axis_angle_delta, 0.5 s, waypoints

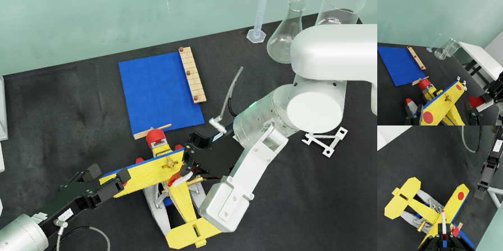R 400 -9 189, 13 56 -82, 55 64 53, 5. L 433 113 169, 58 -78 -25, -54 -59 60, 70. Camera 98 64 821, 51 -12 -85, -23 -97 0

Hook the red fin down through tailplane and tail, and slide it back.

right position: -3.9 0.0 -1.9; rotation: -0.66 -0.18 0.73 33.8; gripper: 0.0
left position: 0.4 4.4 -2.6; rotation: 0.64 -0.31 -0.70 32.4; gripper: 7.1
